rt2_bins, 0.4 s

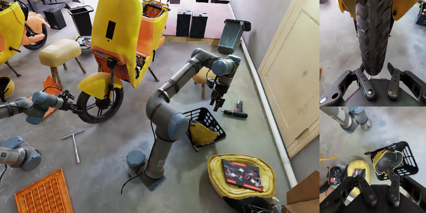R 298 -844 388, -33 18 -93, 94 16 -30, 70. L 302 62 246, 47 -35 -81, -60 -80 0, 75. Camera -477 -601 1210, 67 8 -74, 12 -99 0

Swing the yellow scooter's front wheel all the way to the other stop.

0 128 128 128 128 128 128 51 121 117 127 131 124 140 40
